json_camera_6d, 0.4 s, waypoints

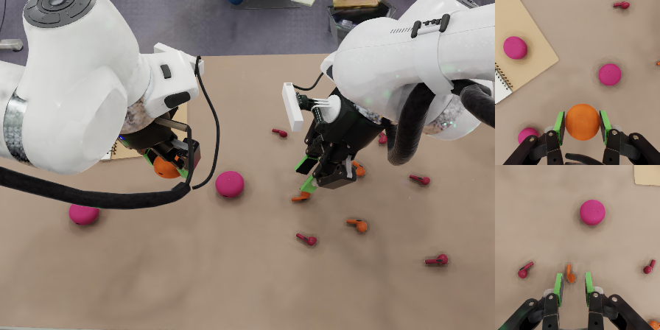R 95 19 800, -46 62 64, -16 -77 62, 34. L -119 -2 764, 16 44 88, 89 31 -32, 49. Camera 694, -8 -62 -78
{"right": {"position": [0.095, 0.019, 0.800], "rotation": [-0.876, -0.179, -0.448, -0.161, -0.767, 0.621], "gripper": 0.034}, "left": {"position": [-0.119, -0.002, 0.764], "rotation": [0.418, -0.841, 0.342, 0.894, 0.314, -0.319], "gripper": 0.049}}

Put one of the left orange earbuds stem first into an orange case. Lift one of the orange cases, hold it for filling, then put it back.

{"right": {"position": [0.094, 0.030, 0.797], "rotation": [-0.949, -0.109, -0.297, -0.108, -0.772, 0.626], "gripper": 0.028}, "left": {"position": [-0.119, -0.002, 0.764], "rotation": [0.429, -0.835, 0.344, 0.889, 0.322, -0.325], "gripper": 0.009}}
